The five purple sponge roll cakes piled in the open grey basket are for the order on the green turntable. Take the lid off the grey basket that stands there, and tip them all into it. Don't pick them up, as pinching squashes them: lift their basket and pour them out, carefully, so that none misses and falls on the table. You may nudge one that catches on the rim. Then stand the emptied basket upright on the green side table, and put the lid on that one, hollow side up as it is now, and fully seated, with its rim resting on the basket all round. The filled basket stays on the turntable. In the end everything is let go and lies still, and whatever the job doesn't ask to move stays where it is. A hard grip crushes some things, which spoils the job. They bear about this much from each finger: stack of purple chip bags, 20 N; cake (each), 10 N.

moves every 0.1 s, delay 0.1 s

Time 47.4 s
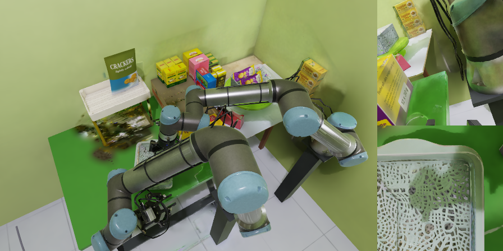C553 R469756399486599499599514505088 L482746341567543561547539421032

R486489503
R490491503
R494494502
R497496502
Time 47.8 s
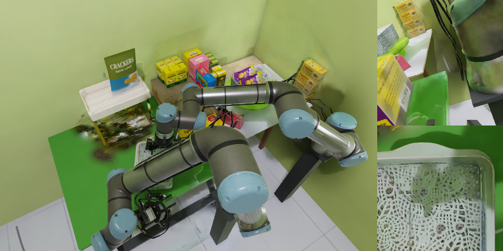C553 R466754399486599499599514505087 L482746341567543561547539421032

R498498501
R499498501
hold
hold
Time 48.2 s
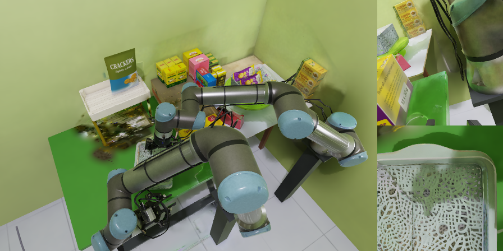C553 R465753400486599499599514505087 L482746341567543561547539421032

hold
hold
hold
hold
